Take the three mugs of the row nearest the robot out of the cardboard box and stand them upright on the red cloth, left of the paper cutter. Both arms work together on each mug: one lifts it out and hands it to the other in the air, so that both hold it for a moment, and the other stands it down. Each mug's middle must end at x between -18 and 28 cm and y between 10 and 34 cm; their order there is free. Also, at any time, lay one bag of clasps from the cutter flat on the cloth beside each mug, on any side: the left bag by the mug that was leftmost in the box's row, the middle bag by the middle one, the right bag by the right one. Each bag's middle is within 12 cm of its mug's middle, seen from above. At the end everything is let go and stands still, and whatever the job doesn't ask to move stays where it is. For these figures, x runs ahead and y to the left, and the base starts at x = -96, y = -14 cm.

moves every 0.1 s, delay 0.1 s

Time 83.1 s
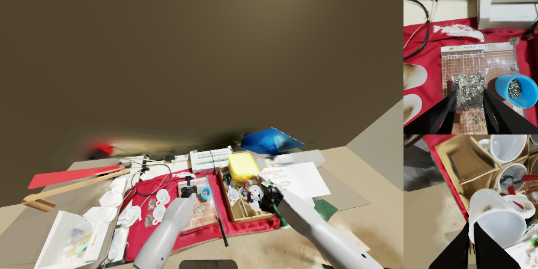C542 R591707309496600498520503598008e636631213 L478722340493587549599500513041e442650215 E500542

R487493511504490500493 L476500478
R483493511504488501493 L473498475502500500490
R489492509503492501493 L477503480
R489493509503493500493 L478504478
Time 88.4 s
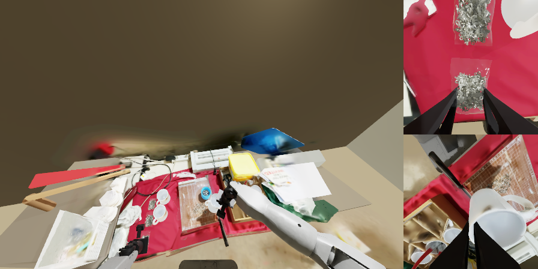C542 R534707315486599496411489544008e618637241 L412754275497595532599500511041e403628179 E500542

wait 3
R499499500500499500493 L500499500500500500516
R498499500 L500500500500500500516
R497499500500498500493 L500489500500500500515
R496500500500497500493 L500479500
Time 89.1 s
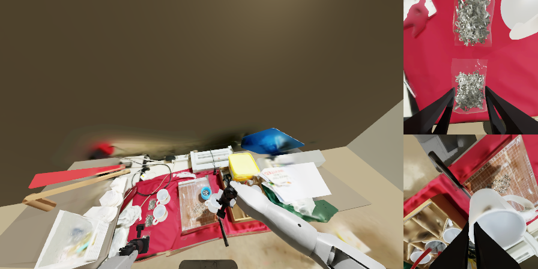C542 R534706315486599497410489543008e618637241 L412754276497595532599500511055e402627178 E500542

R496500500500497500493 L502468499502502499500
R496500500500498500493 L498464494503504500500
R497499500 L498476491501503501500
R496500500500498501493 L501477491504506500500
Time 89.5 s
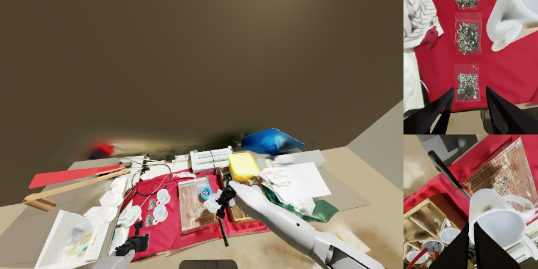C542 R533707315486599496409489540008e618637242 L413741277498593536600499507055e397621175 E500542

R495500500500497501493 L504470494508509499500
R496500500 L504472492506509500500
R496499500500498500493 L500473492506510501500
R496500500500497500493 L506469495509512499500
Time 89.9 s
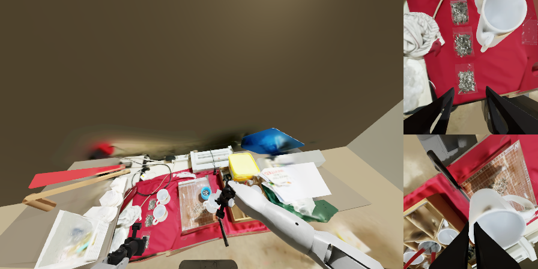C542 R531707315485599496408488538008e617637243 L414731276503589545600499496055e391612171 E500542

R497500500 L508474496507510499500e485476493
R496499500500497500493 L509479496505510500500
R495499500500497500493 L518476500507513498500
R495500500 L516480502505510498500
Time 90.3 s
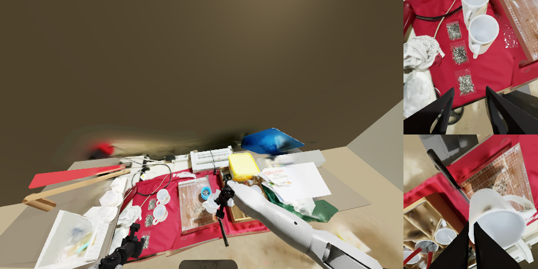C542 R530707315485599495407488534008e616637243 L420720278513583554598497480055e385605170 E500542

R495500500500498500493 L516486502503509498500
R495500499500497500493 L524486506505512497500
R496500499 L523488505504511497500
R495499500500497500493 L522488511504510498500e491495516
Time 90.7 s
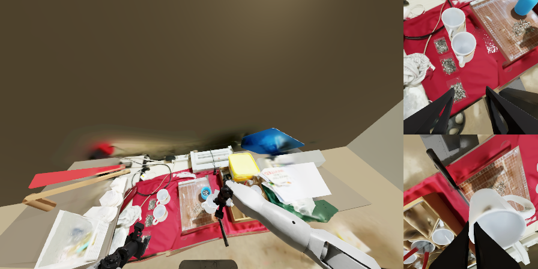C542 R529707315485599495406488532008e615637244 L428715279524579556594495466055e381602172 E500542

R495500500500496500493 L527489515505511497500e493500518
R495499501500497500493 L526489516505511497500
R495499501500497501493 L526488518505511497500
R495500500500497501493 L531489517505512497500
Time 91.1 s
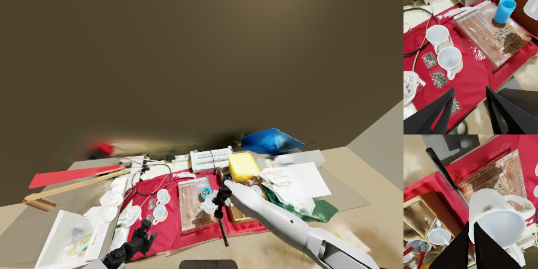C542 R527707315485599495405487527008e614637245 L438712284535575556588495452055e380603178 E500542

R495500500500497500493 L529491514504511497500
R495500499500497500493 L528489517505511497500
R494499500500497500493 L531489517505512496500
R495499500500497500493 L529491515504510496500
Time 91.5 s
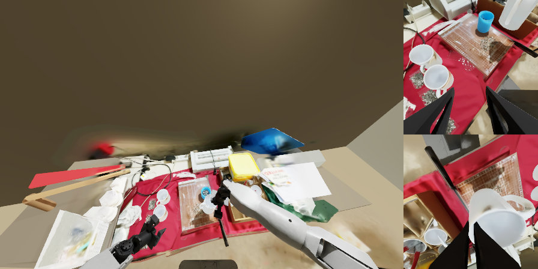C542 R525707315485599494404487524008e614637246 L451708289549569553577494437055e381607183 E500542

R494500500500497500493 L528491517504510497500
R494500500500497500493 L530491517504512497500
R495500500500497500493 L528490516504511497500
R495499500500497501493 L527489518505510497500
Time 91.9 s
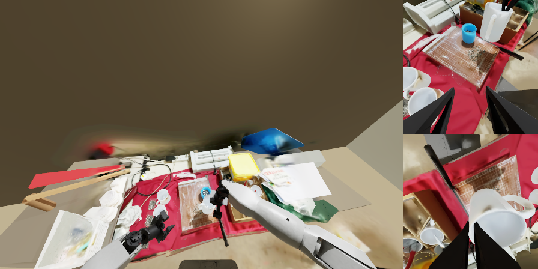C542 R523707315485599494403487520008e612637248 L463705295560564548566494425055e383612189 E500542

R494500500500496501493 L530491517505511496500
R495500500500497500493 L529492515504510496500
R496500500 L529491517504510497500
R498499500 L531491517505512497500
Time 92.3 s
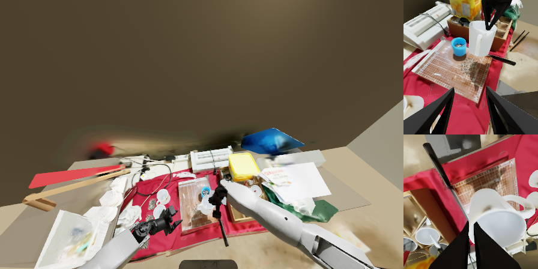C542 R522707315485599493402486516008e612637248 L474703300569559541554496416055e387618196 E500542

L529492517505511496500
L530496518504508497500e520520516
L532502517503506498500
L534505514502505497500
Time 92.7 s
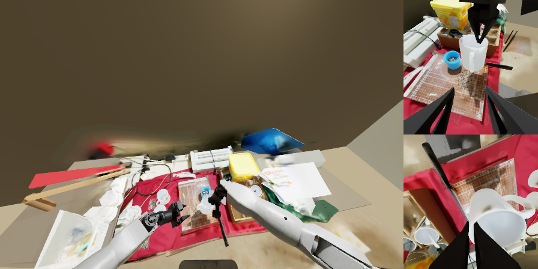C542 R522707315485599493402486516008e611638249 L486702306576554535542500409055e392625203 E500542

L524502508501504498500
L515504509
L512508506
L512509506
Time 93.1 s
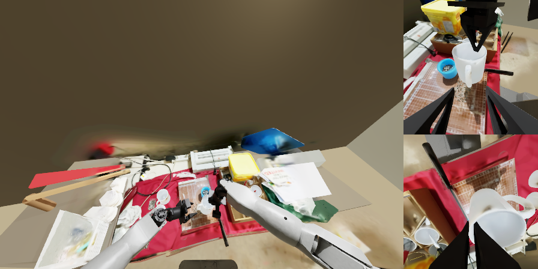C542 R522707315485599493402486516008e611637249 L494705310578553533539500408055e399631207 E500542

L514506503
L511505502
L507505503
L506504503
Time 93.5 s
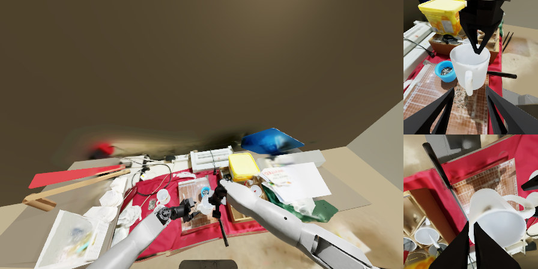C542 R522707315485599493402486516008e611637249 L498706311579552533538500408055e403633208 E500542

L506504502
L506504502
L506504502
L504502501
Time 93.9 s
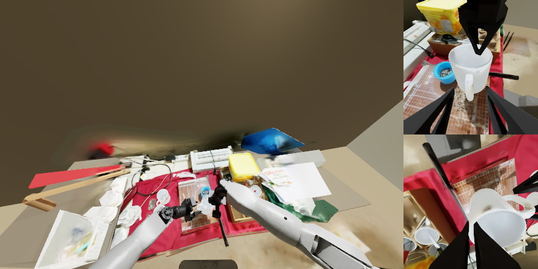C542 R522707315485599493402486516008e611637249 L501708312579552533538500408055e405635209 E500542

hold
hold
hold
L500502499499501500460
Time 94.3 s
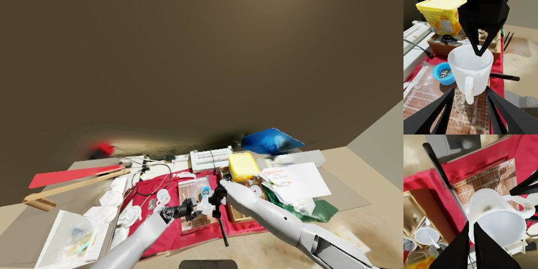C542 R522707315485599493402486516008e611637249 L501708312579552533538500408055e405635210 E500542

L501503499499502499460
L501502500499501499460
L501499501500500500479
L501498500500500500488
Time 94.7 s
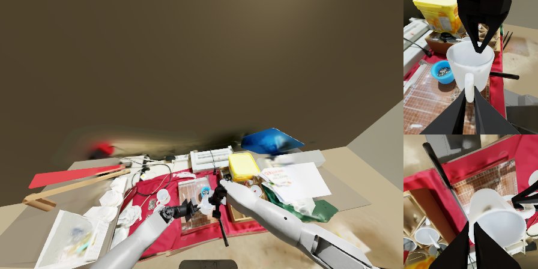C542 R522707315485599493402486516008e611637249 L501710312579553531538498407013e405635210 E500542

L501499500500500500488
L501499500500500500488
L501498500
L501498500
hold
R500499500500500500538
R500499500500500500538
R501499500500500500530 L501497500
R502501500500500499510 L503494501
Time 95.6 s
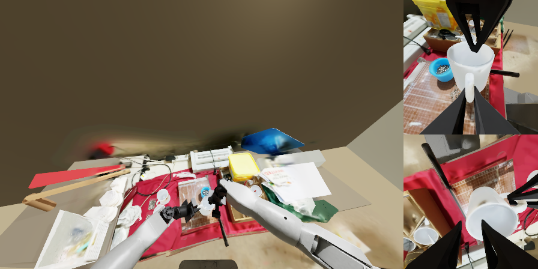C542 R521706315484598493402485516043e611637249 L500712311578555530537498407012e406636210 E500542

R502501499 L502494502
R502501499 L501495501
L500496501
L500498500
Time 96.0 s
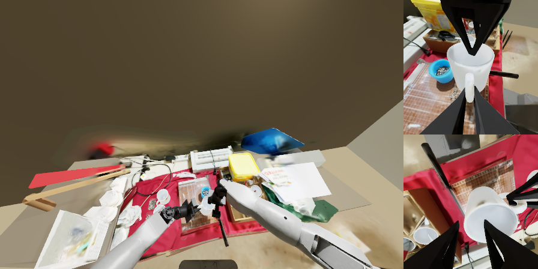C542 R521706315484598493402485516044e611637249 L501710311579553531537498407012e406636210 E500542

R501496500 L500499500
R501491500
R503488501 L494500497500499500490
R502485502 L488500494501497499490
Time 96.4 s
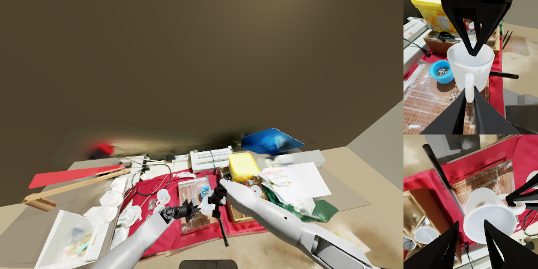C542 R520704315484598493402485515044e612637249 L501710311579553531537498407012e405635209 E500542

R505485503 L477501489502494499490
R504485503 L468505481501492499490
R503488502 L471506480500493500490
R504489502 L472505479500493500490
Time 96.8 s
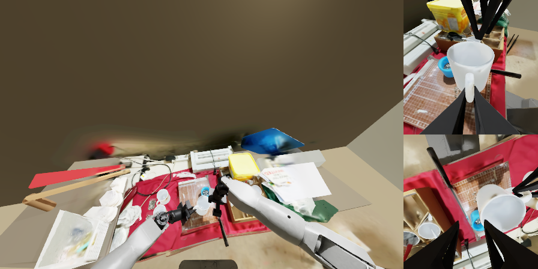C542 R522699315484598493402485515044e613636249 L490711307576551541547500412012e401632202 E500542

R506488501500502500500 L471503480500492499490
R507486502 L468500481501491498490
R506491501 L477503484500495500490
R506494499500503500500 L477504484501495500490
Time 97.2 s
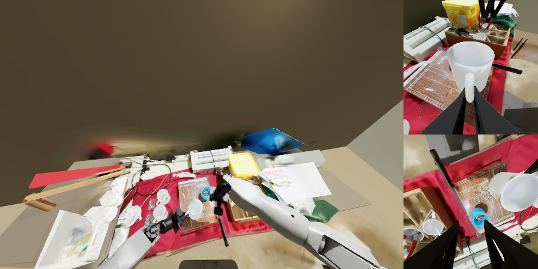C542 R523695316484598493403485517044e615635249 L479711301572549549557500418012e396627193 E500542

R509493498500505500500 L474502482501493499490
R511491498500505500500 L467501482502490498490
R509496497e511493501 L477505483500495500490
R508498495499503499500e511493500 L479506481499495500490
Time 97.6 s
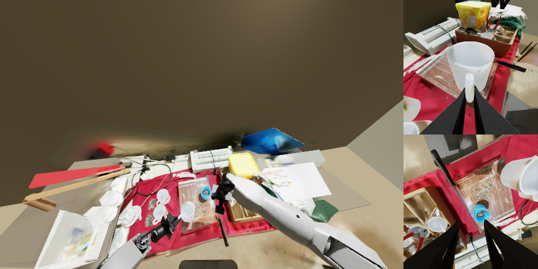C542 R527693315483598494404485523044e619634249 L469712295567546558566500425012e393621185 E500542

R510497496500504499500 L474502483501493499490
R511494499501506500500 L466499483502491499490
R509496499500504500500 L476504484500495500490
R509499496499503500500 L478505482500496500490e499491483
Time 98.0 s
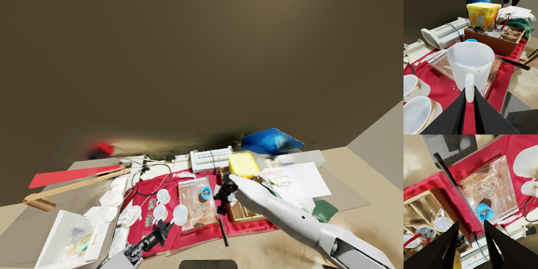C542 R530691316483599497405485528044e622633247 L459713290561545565573501431012e391618180 E500542

R509498495500504500500 L474503483501493499490e501491480
R511498494500506500500 L467501482502490499490
R509498497500504500500 L480507480499495500490
R509499497500504499500e509494498 L479508479499496500490
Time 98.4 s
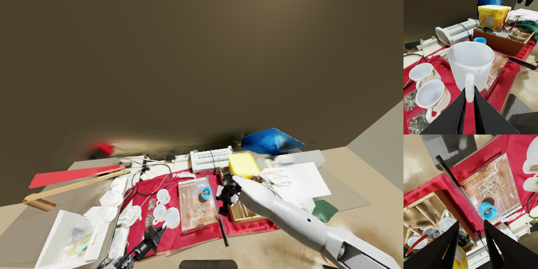C542 R533691314483599497407485533044e625632245 L449713285555542572579500439012e391614174 E500542

R509497496500505500500e510493498 L473505484501493499490
R510496496500505500500 L464504484503491499490
R509498498500504499500 L476507486501495500490
R508498497500504500500 L482515483499496500490
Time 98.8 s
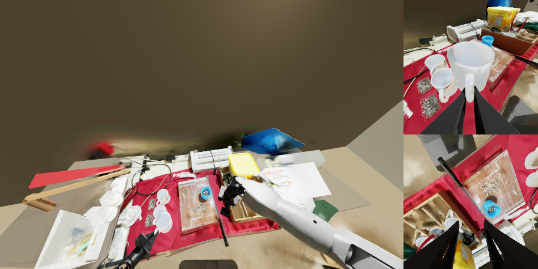C542 R536690313483599498409485539044e628630244 L438715280548540578585500447012e391612170 E500542

R509497495499505500500 L480519485500494499490
R511496495499505500500 L473522486501492499490
R509498497500503500500 L482516490501495500490
R509498497500504500500 L491520493
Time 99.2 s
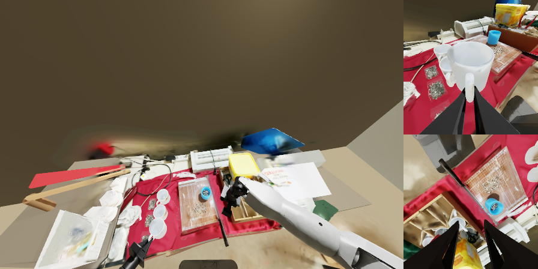C542 R539689312483599499412485544044e630630242 L431723275542539582589499455012e394614168 E500542

R509498496500505500500 L494526496501499500490
R510497496500505500500 L492532499501498500490
R508499496500504500500 L494523499
R507499497500503500500 L499517502
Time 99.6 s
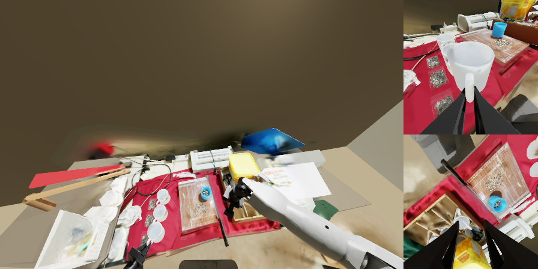C542 R542688311483599500415485550044e633629239 L428733273540538583590499457012e400620169 E500542

R506498497499503500500 L501515503
R506498498 L499516504e516514505
R505498498500502500500 L501513503e516513502
R504498498 L503511501
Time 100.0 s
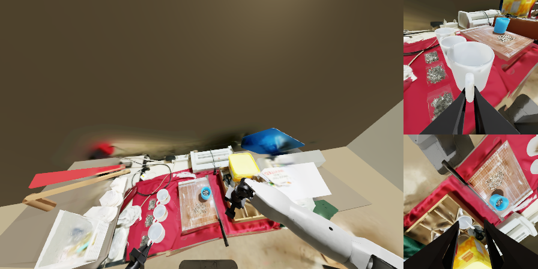C542 R544687311483598500416485552044e634628238 L427739274540538584590499457012e404625171 E500542

R504499498500502500500 L502509500
R503499499 L501507501
R503499498500502500500 L500506502
R502498498 L501506502
